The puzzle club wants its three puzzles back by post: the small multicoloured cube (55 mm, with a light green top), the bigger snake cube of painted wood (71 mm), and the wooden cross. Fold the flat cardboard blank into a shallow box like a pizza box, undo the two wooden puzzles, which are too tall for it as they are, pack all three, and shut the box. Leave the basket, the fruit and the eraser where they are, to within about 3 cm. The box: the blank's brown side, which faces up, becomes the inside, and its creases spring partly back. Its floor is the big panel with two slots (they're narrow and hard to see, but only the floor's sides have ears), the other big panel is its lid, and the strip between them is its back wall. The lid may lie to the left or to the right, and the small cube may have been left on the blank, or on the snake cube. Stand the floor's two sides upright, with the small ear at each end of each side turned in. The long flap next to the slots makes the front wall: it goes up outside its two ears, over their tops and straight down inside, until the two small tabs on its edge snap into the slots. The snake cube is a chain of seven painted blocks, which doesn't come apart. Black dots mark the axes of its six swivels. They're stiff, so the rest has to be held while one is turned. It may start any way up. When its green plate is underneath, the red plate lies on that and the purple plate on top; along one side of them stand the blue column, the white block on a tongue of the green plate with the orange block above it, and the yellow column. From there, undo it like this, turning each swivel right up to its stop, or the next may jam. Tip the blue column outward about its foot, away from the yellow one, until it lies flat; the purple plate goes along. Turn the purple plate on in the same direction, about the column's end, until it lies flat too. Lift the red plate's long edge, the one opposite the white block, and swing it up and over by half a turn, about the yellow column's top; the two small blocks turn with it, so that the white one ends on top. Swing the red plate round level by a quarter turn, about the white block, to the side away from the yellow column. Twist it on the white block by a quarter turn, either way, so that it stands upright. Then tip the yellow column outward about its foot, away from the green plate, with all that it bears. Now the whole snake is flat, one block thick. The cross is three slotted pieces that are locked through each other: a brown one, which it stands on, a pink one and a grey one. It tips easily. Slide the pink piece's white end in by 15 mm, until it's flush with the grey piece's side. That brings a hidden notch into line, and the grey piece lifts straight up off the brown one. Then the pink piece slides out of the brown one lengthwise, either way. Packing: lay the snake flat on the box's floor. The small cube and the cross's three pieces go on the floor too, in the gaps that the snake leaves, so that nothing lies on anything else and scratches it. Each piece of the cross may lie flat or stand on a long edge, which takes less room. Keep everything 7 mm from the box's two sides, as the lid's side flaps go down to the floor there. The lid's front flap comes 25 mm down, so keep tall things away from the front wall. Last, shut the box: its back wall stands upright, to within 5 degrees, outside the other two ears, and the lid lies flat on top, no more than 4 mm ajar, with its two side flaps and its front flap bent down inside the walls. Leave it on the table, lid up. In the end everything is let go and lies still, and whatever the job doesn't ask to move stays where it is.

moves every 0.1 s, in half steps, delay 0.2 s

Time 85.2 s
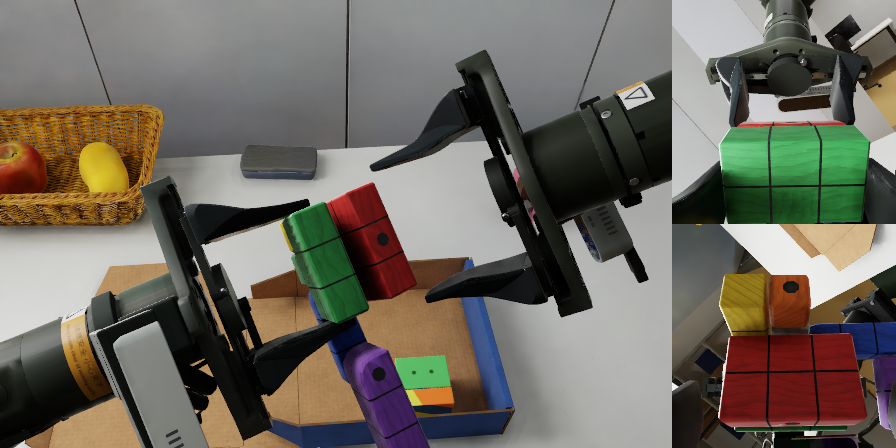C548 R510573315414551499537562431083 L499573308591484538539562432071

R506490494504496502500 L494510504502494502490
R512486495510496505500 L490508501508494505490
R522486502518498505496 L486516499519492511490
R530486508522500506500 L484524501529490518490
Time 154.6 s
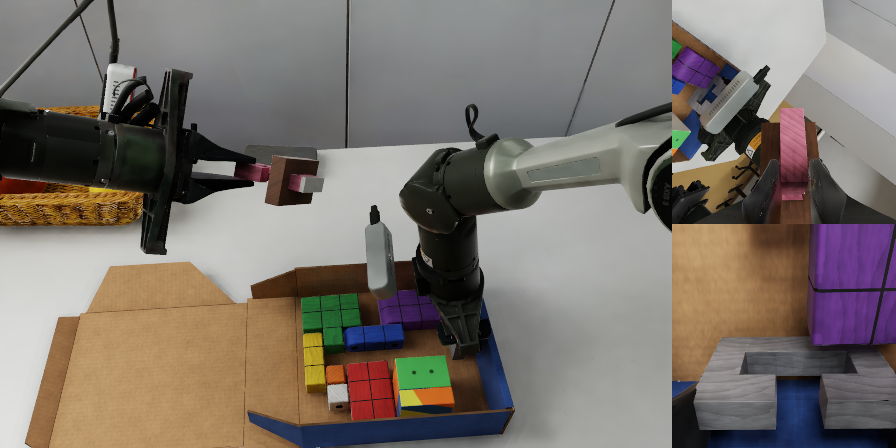C548 R535655349520598501494500600077 L479600357583548529521425563014

R500502504500502502490
hold
hold
hold
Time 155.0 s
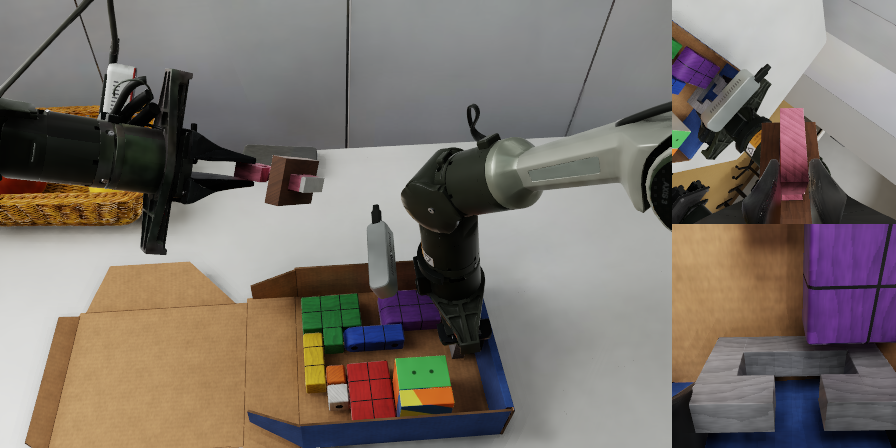C548 R536655349520598501494500600076 L478600357583548529521425563014

hold
R498500500500500500505
R498500500500500500505
hold
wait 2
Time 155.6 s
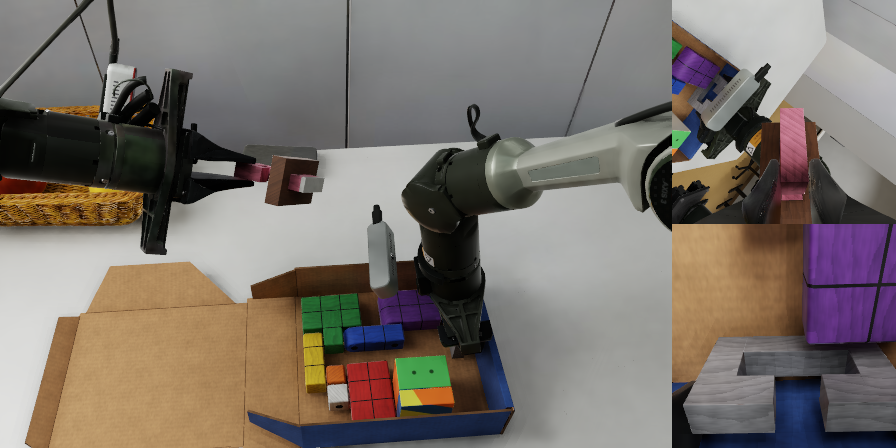C548 R536655349520598501494500600081 L478600357583548529521425563014

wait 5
R500482500
R500464500
R498432498
R496404498
R489396479497496510500 L509508487500504500490
R485402457492490522500 L516518471498510500490
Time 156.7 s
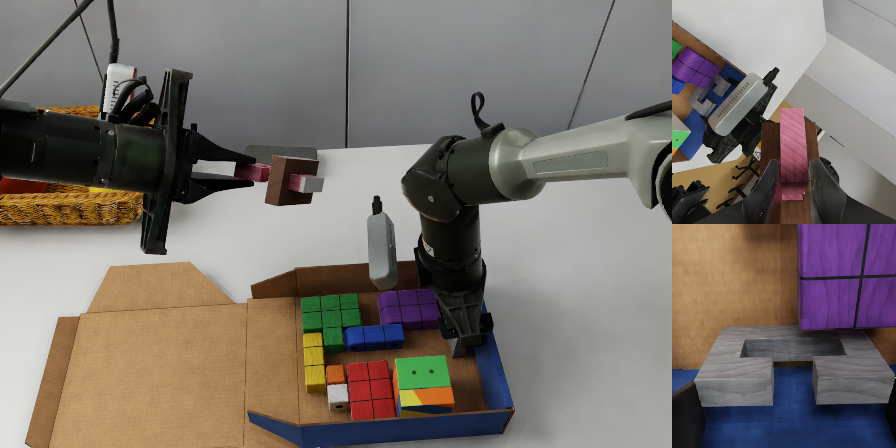C548 R536650350520598501495500600081 L478600357583548529521425563014

R481420434486486531500 L528532450500518502490
R480436418481484537500 L535540432500526504490
R480438416481480537481 L539540425504530506490
R477430420485478539481 L539538425507532509490
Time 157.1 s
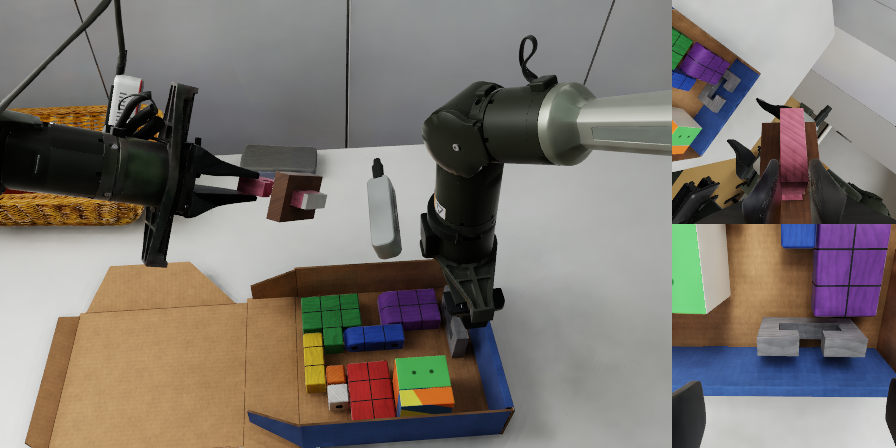C548 R531634342504600496489504599081 L481604352584549524526425561014

R475428428491476539475 L537534426511534509490
R475430432493474538483 L537532428515534511490
R475436434496474536482 L539528429517536509490
R473440434496472536489 L541528431517536509490
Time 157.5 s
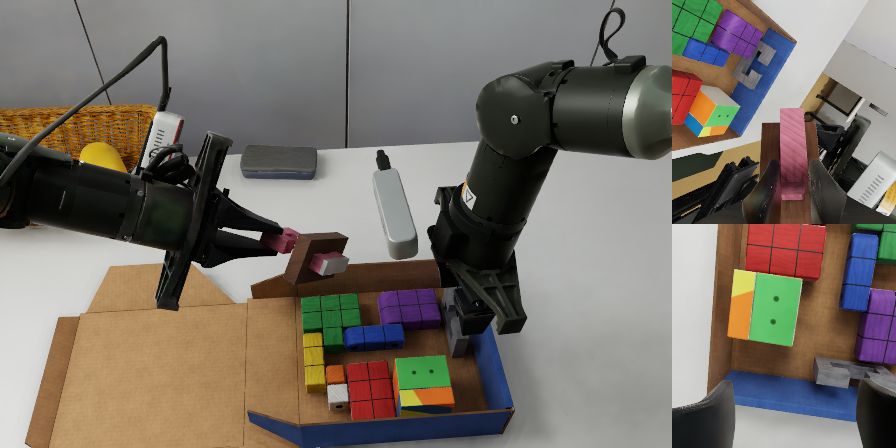C548 R527624332485598491478506597050 L486610342585552512538425554014

R471444432497472538495 L547526433518536507490
R469446432499472538500 L551528433518536505490
R467448434499474540500 L555526434516534501490
R464450435501478542500 L557526434512532499490
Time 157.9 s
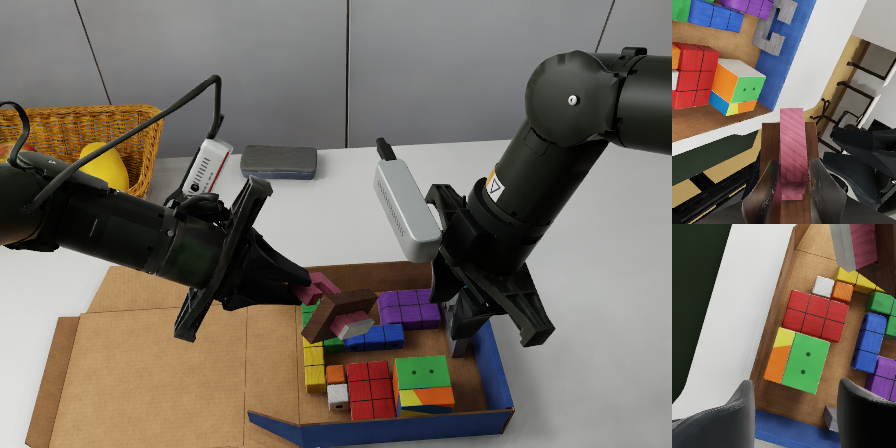C548 R522614323467593486463501593036 L493614331584554499551422537014

R470458446499482536500 L550522445506524496490
R475466458502488530500 L541518457504518496490
R486480477501494518500 L524512474500508498490
R493490487501496508500 L513508487
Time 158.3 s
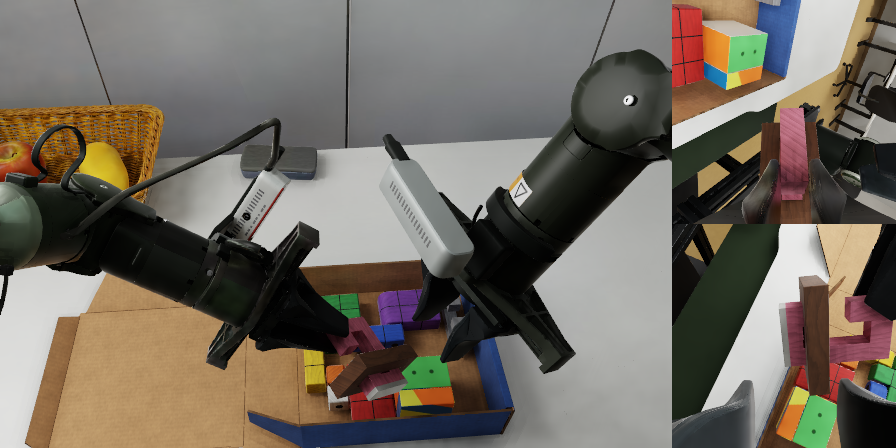C548 R517607313450584480454493588036 L502617322583554487556420521014

R499496492 L506506494
R500496494 L504506496
R500496494 L502506496
R500496494 L502504496
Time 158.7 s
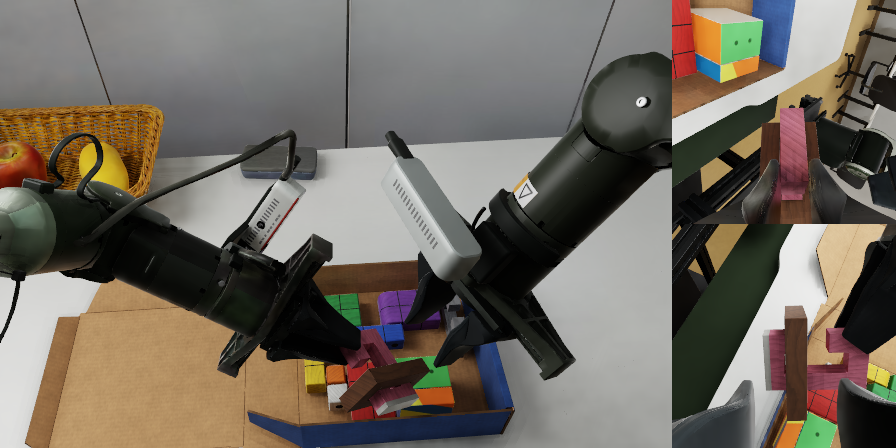C548 R515605312446582479453491588036 L504618320583554485556419518014

R500498494 L502504496
R500498494 L502504496
R500500496
hold
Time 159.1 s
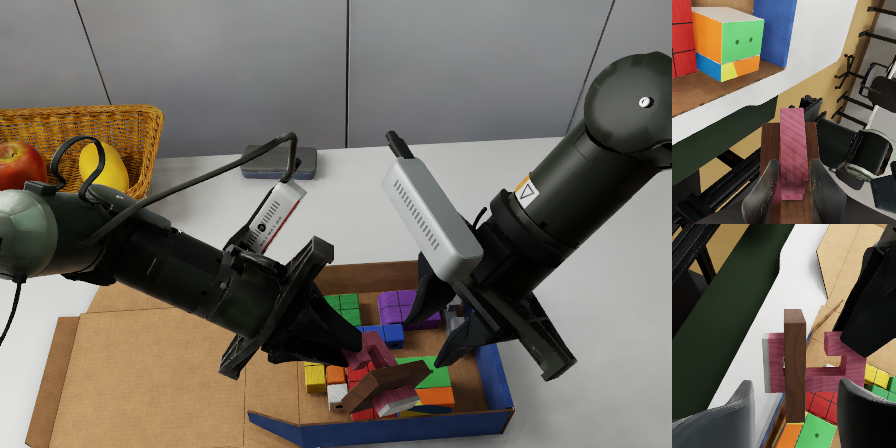C548 R515605311446582479452490587036 L504618319583554486556419519014

hold
hold
R488520497500500502500
R474538494
R466554494500498504500
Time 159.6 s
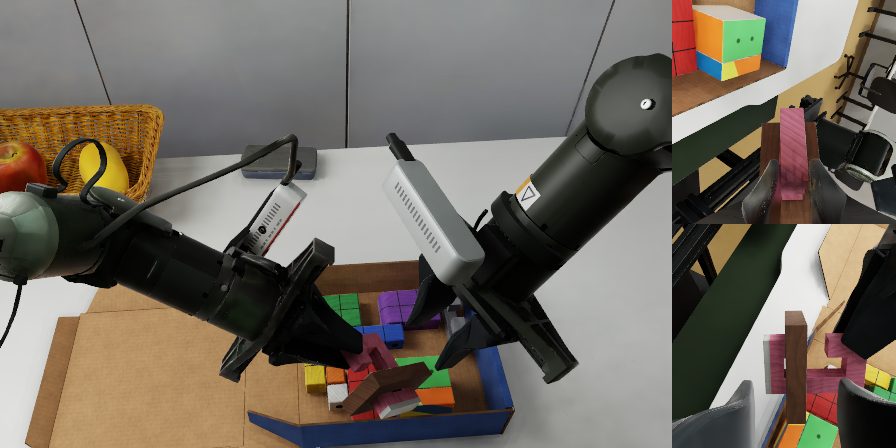C548 R515605311446581479452490587036 L504619319583554486556419520014

R462560493
R470552496
R476542496
R486526499
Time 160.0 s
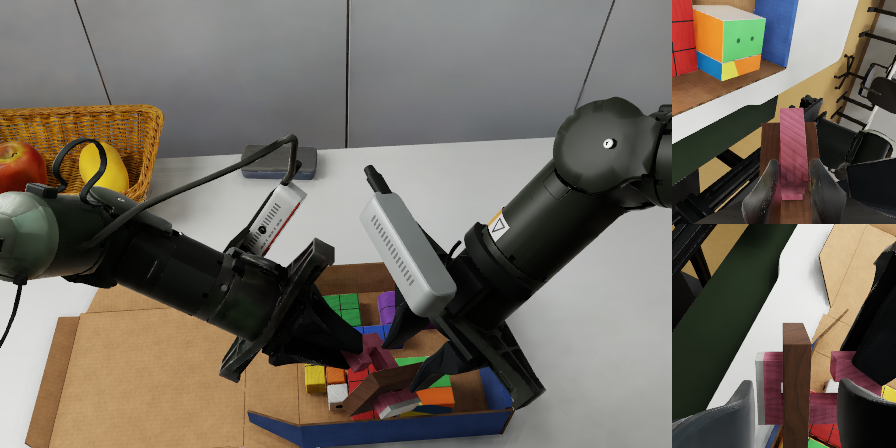C548 R510612309444580479451488587036 L504619319583554486556419520014

R494518500
R498512500
R500510498
R500510498
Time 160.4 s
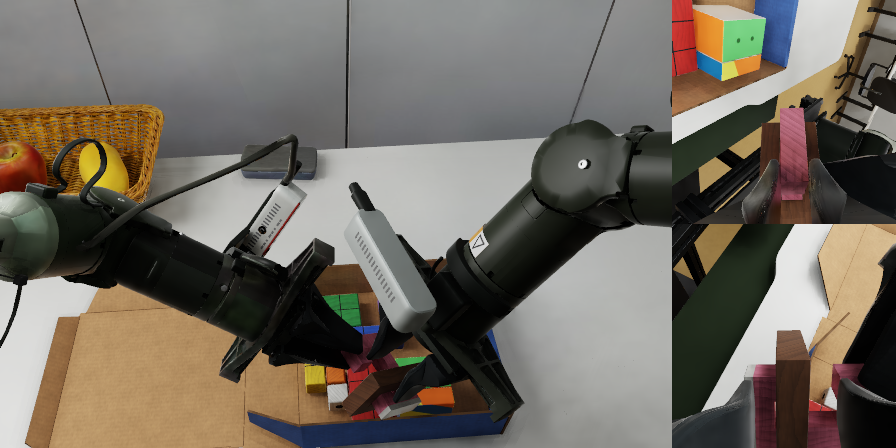C548 R508615309443580480451488587036 L504619319583554485556419520014

R500510498
R500508498
R500506500
hold
hold
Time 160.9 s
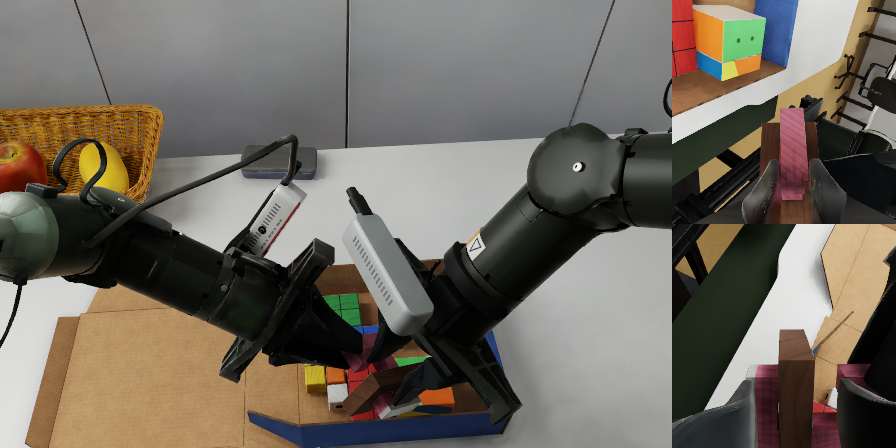C548 R508616309444580479451489587036 L504619319583554485556419520014

hold
hold
R500500500500500500478
R500500500500500500478
R500500500500500500490
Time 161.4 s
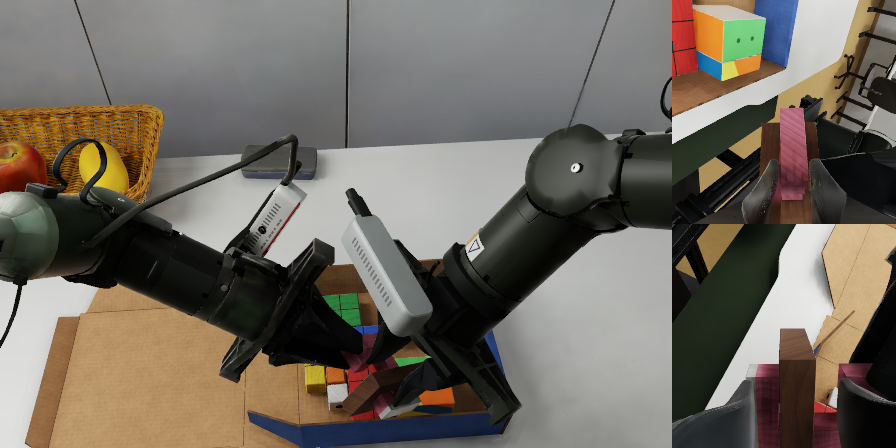C548 R508616309444580479451489587024 L504619319583554485556419520014

hold
hold
hold
R500500500500500500485
R500500500500500500485
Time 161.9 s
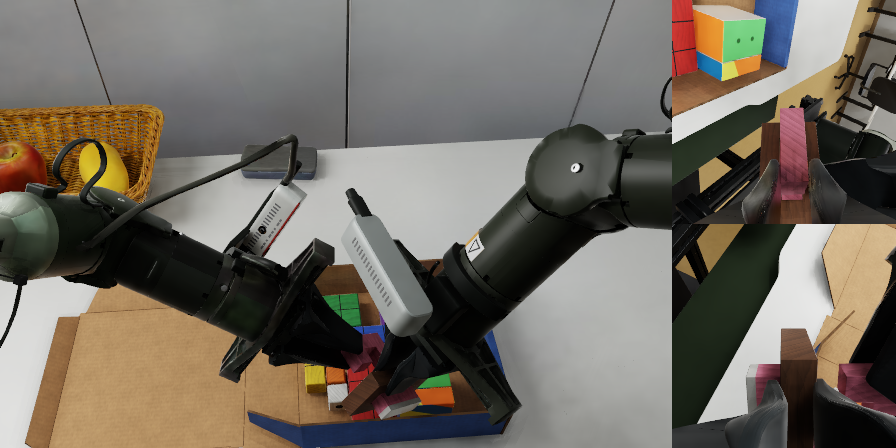C548 R508616309444580479451489587015 L504619319583554486556419520014

R500500500500500500487
R500500500500500500487
R500500500500500500487
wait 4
L495500508
L493498516
L486496525
L482494533
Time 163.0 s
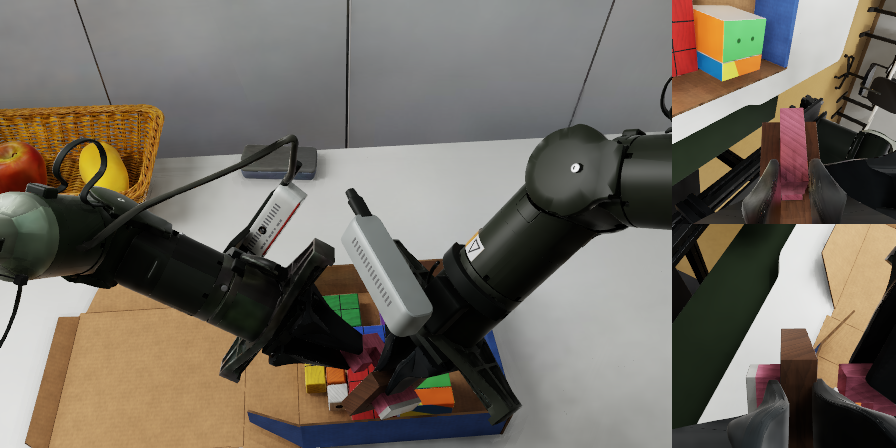C548 R508616309444580479451489587014 L504619319583554485556420520014

L477492541
L475492540
L477492537
L480494533
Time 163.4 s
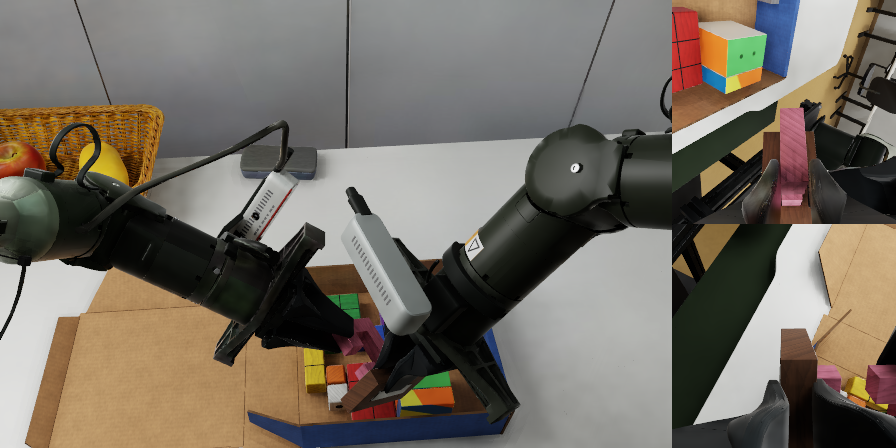C548 R508616310444580480452488587014 L501618325583554485556419520014

L487496521
L491498509
L494498502
L496498502
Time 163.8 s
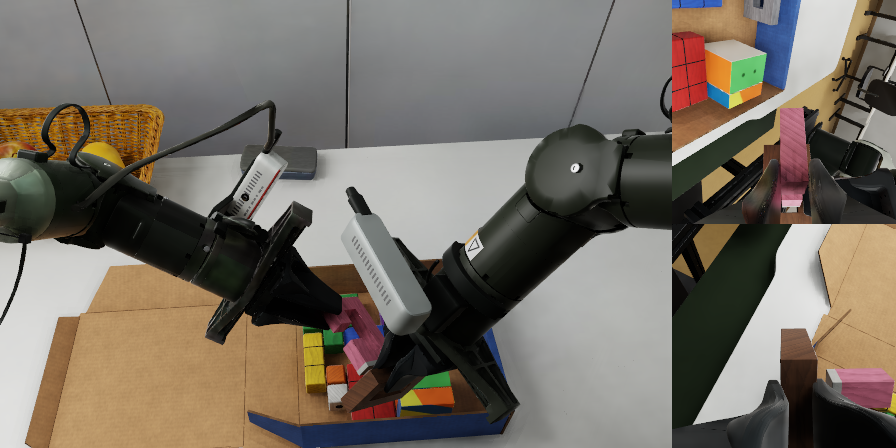C548 R508616310444580480452488587014 L500618329583553486555419520014

L496498502
L496498502
hold
hold
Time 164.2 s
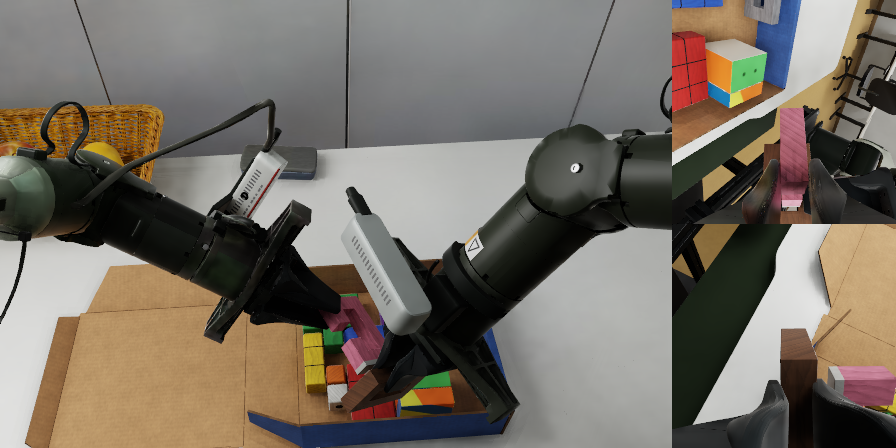C548 R508616310444580480452488587014 L499617329583554485556419520014

hold
hold
R516506505495510490490 L498508506487490507490
R529514510489518479490 L495516510475478512490
R550520526484534465490 L493526520458462521490
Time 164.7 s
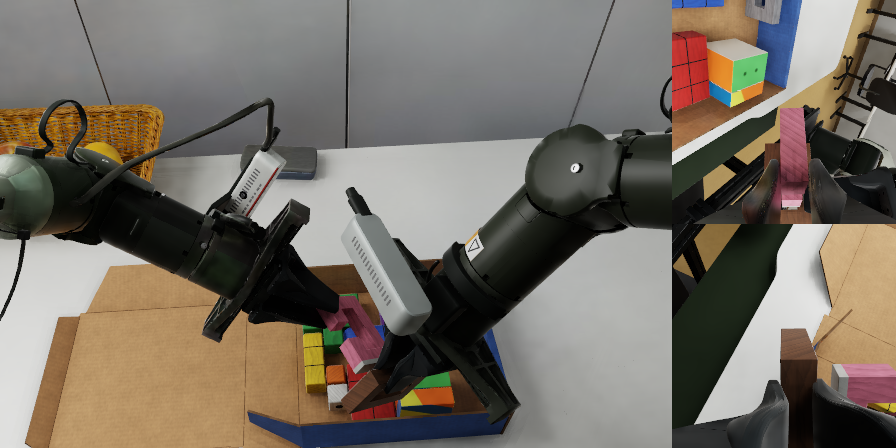C548 R508616309445581479452489587014 L499617329583554485556420521014

R561522540481546455490 L492532528450448529490
R560518556483554453490 L494532530450442531490
R558516564485558453490 L496530528454440529490
R551514570489560457490 L498524526462442525490
